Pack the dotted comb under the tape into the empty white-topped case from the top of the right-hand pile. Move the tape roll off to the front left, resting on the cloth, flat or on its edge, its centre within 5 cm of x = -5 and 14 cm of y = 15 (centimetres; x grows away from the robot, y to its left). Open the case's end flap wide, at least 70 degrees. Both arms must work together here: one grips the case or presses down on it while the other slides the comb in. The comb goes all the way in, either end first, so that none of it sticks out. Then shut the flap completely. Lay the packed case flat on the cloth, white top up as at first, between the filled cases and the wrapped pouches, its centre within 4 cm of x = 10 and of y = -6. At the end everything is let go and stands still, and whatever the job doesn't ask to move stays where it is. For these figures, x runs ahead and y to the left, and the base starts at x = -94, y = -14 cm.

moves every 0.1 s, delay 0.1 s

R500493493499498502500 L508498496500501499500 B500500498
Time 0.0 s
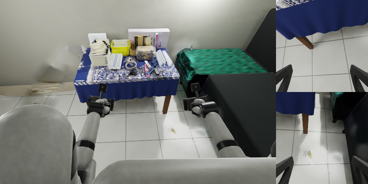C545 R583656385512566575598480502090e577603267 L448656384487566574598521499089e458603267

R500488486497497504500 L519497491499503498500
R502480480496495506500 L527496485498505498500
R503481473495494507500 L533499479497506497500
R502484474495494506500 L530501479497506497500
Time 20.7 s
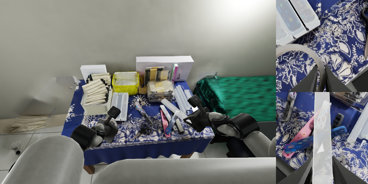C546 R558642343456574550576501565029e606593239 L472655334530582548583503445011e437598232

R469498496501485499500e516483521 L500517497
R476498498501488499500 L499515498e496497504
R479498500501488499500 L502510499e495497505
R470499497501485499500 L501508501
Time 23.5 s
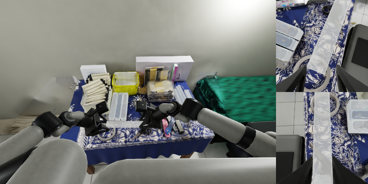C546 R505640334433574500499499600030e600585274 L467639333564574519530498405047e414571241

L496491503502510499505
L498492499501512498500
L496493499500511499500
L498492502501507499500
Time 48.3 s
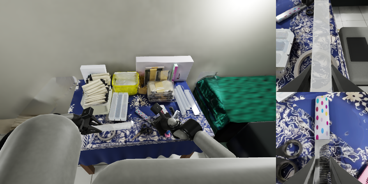C546 R522662350449571549569500573022e589602256 L460649333583555501501501400029e423584251

R503488499
R502492500
R501496500
R502497500
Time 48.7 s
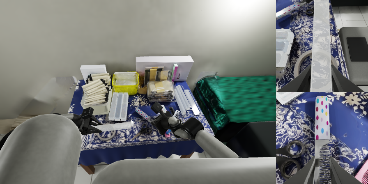C546 R522660350449571549568499573022e590601256 L460649333583555501501501400029e423584251

R501497500
R501497500
R501497501
R502498501
R502499501
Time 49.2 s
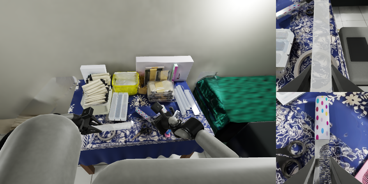C546 R522659349448570549568500573022e591601256 L460649333583555501501501400029e423584251

hold
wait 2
R505490496500498499500
R509481491500496500500
R511477488500493499500
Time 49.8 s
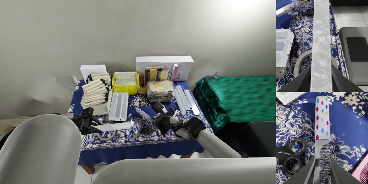C546 R524655348448570548567499574022e594599255 L460649333583555501501501400029e423584251

R510480486499491498500
R506484485498486497500
R505484489498482495500
R504483492499480494500
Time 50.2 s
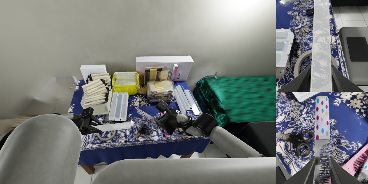C546 R528648342443574537553499585022e603592256 L460649333583555501501501400029e423584251

R501482490499480495500
R503484490499481494500
R502483490499480494500e516467521
R502481490499480494500e514466521
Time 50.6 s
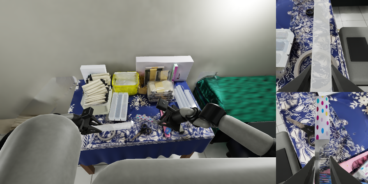C546 R528642337441578519529499596022e610581264 L460649333583555501501501400029e423584251

R504481492499480494500
R505484493499481494500
R503486491499482495500
R502492495500490497500
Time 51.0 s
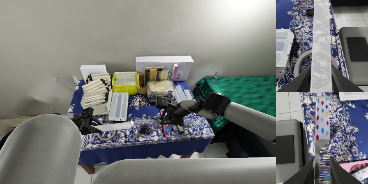C546 R528634334443582502503500600022e614571269 L460649333583555501501501400029e423584251

R502498499500496498500
hold
R500502497
R499502498
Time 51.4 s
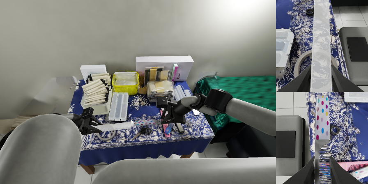C546 R529633334445583501500499600022e614569271 L460649333583555501501501400029e423584251

R499502498
R500501499
hold
hold
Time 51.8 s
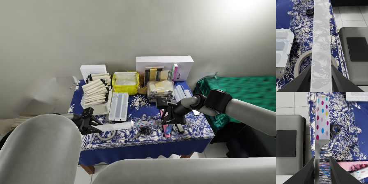C546 R529634334445584500499499600022e614570271 L460649333583555501501501400029e423584251

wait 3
R495501500
R490502500
R486502500
R488501501
R490501502
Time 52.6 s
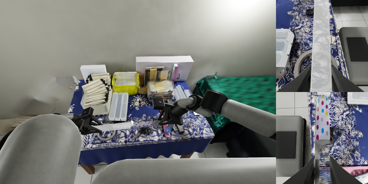C546 R525635333445583499498500600022e612571272 L460649333583555501501501400029e423584251

R491501501
R494500501e498498506
R495500501e498497506
R494499503
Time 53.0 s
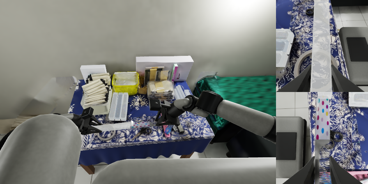C546 R523636333446584499498500600022e611572273 L460649333583555501501501400029e423584251

R493499502
R492500501
R492501502
R494501502
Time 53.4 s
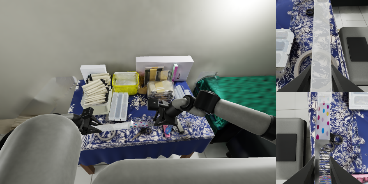C546 R520636333445583499498500600022e609573275 L460649333583555501501501400029e423584251

R497500502
R499500502
R499499502
R500499502
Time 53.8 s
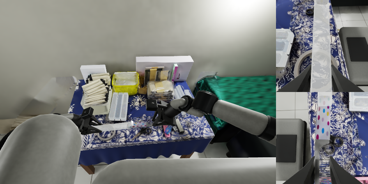C546 R520636333445583499498500600022e609573275 L460649333583555501501501400029e423584251

hold
hold
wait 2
R495501501
R491502501
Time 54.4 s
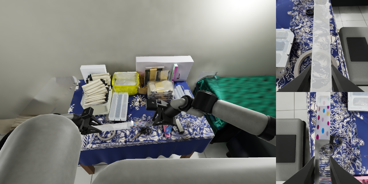C546 R519636333445584500499500600022e608574275 L460649333583555501501501400029e423584251

R487502501
R488502501
R493501501
R494501500
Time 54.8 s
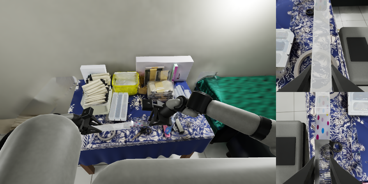C546 R515637333445583499499500600022e606576277 L460649333583555501501501400029e423584251

R494502500
R492502500
R492502501
R493502501
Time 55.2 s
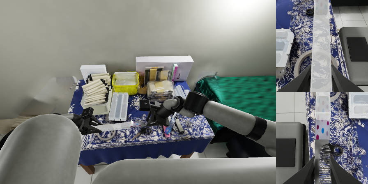C546 R512637334445583500499500600022e604577278 L460649333583555501501501400029e423584251

R492502500
R495501500
hold
hold
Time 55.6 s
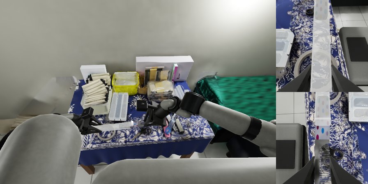C546 R510638334445583499499500600022e602578279 L460649333583555501501501400029e423584251

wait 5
R491502500
R482504500
R473504500
R471504500
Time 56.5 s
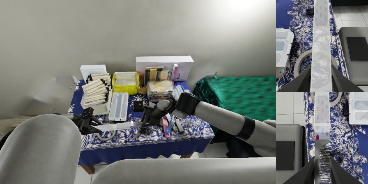C546 R505640333445584499499500600022e598581280 L460649333583556501501501400029e423584251

R474503501
R478502500
R488500501500500501514
R496499501500500501513
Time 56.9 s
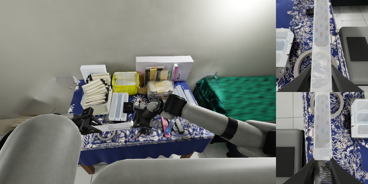C546 R496641333445583499499500600025e592584283 L460649333583556501501501400029e423584251

R500500501500500500509
hold
hold
hold
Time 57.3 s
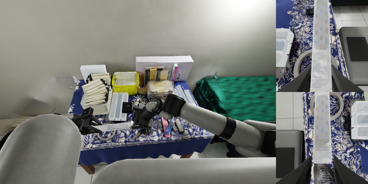C546 R496641334445583499499500600033e593584282 L460649333583556501501501400029e423584251

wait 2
R508498500500500504500
R517496500500500508500
R528497499499501510500
R529501494498501510500
R522502494498501508500
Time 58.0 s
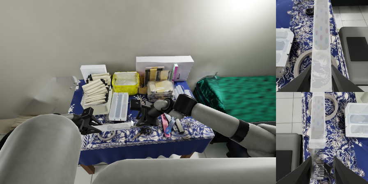C546 R505638335434575501499498600033e600583276 L460649333583556501501501400029e423584251

R518501495499500506500
R514498496499500506500
R513498498499500505500
R511500497499500504500
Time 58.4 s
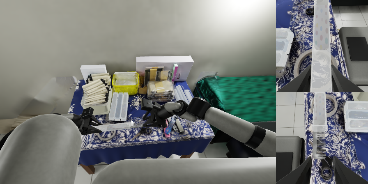C546 R510638335429570501500498600033e605582272 L460649333583556501501501400029e423584251

R508500496499500504500
R507501496498500507494
R506501497499500510494
R507505497498500512488
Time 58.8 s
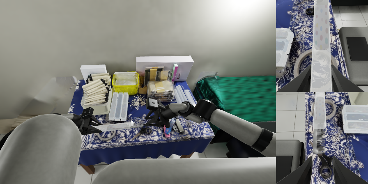C546 R511636335422562502499497600027e606583268 L460649333583556501501501400029e423584251

R508510495497500513488
R505507495498500508488
R502503495498500503491
R500499497499499501493
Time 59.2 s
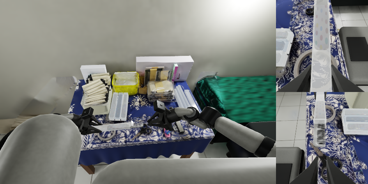C546 R514640334416554500500499600007e607585265 L460649333583556501501501400029e423584251

R500498498499499501495
hold
hold
hold
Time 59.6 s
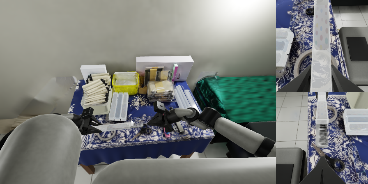C546 R513639334415553500500500600000e606585265 L460649333583556501501501400029e423584251

R501500500500500500504
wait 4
R492501499
R485503499
R479504499
R476504499
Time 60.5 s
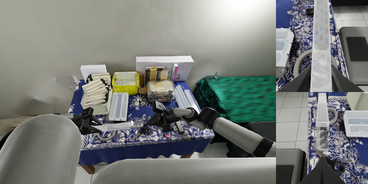C546 R509639333415552499499500600000e605587266 L460649333583556501501501400029e423584251

R476506501
R475506502
R473505502
R474504502
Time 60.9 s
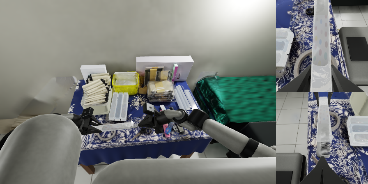C546 R501642333415552499499500600000e599590267 L460649333583556501501501400029e423584251

R479503502
R484503501
R488503502
R488503501
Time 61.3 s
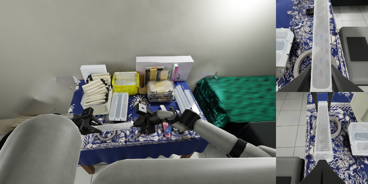C546 R494643333415552499499500600000e595593269 L460649333583556501501501400029e423584251

R501500501501501501500
R515497500501501502500
R524492501500501504500
R525490500499500505500
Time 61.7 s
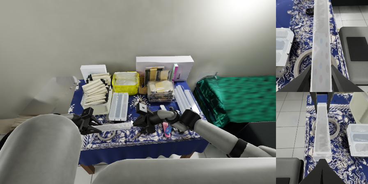C546 R498640334413549501500499600000e597592268 L459649333583556501501501400029e423584251

R510481497499499508500
R497474496500500511500
R481481497500500511500
R473495498500500508500
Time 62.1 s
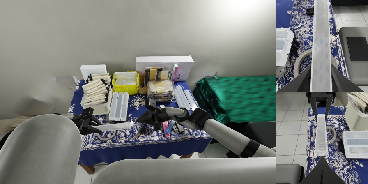C546 R499632334407538500499498600000e599592266 L459649333583556501501501400029e423584251

R471504499499500506500
R471505497500500506500
R485509499500500503500
R497511498
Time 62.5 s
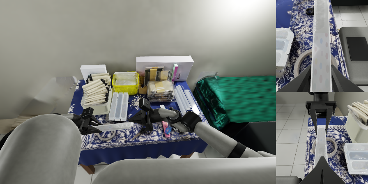C546 R491633334405530500500499600000e594596266 L459649333583556501501501400029e423584251

R503512499
R503513498
R506510499
R507507499
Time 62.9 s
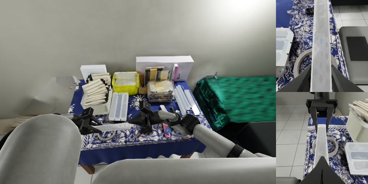C546 R492636334405530500499499600000e593596265 L459649333583556501501501400029e423584251

R507503499
R509503499
R506508498
R503513498
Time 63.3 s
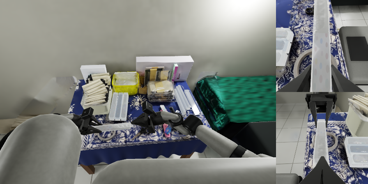C546 R495637334405531500499498600000e593596265 L459649333583556501501501400029e423584251

R499516499
R497516499
R493508499
R492503500
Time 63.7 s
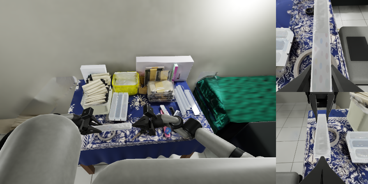C546 R495643334405531500500500600000e592597264 L459649333583556501501501400029e423584251

R491502500
R491502499
R493502499
R494502499
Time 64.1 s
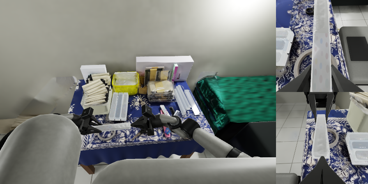C546 R494643334405531500500499600000e591598265 L459649333583556501501501400029e423584251

R502500498
R508500498
R511500498
R509500499
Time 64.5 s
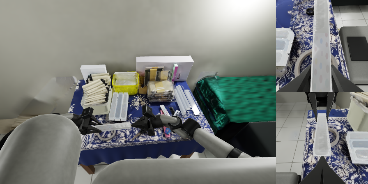C546 R496643334405531500500499600000e592598264 L459649334583556501501501400029e423584251

R506499499
R506499498
R507499499
R507500499
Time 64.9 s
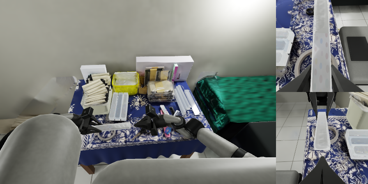C546 R499643334405531500500499600000e594597264 L459649334583556501501501400029e423584251

R507499499
R505499498
R502500499
hold
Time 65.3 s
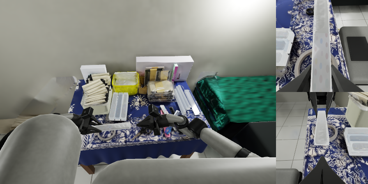C546 R501642334405531500500499600000e596596263 L459649334583556501501501400029e423584251

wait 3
R509498499500500500514 L508499505501493497490
R518495499500500500509 L516497509502487494490
R531493501500500499520 L518499507501486493490
R535492500500500499514 L514500506500487493490
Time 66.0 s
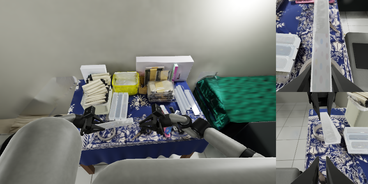C546 R507640334405531500499499600015e599593262 L465648336586550513513503401029e424586248

R533492499500500499509 L512499507500488494490
R532493498499500499519 L512499507501488495490
R534492498499500500518 L513499507501488494490
R536492499500500499510 L513500507501488494490
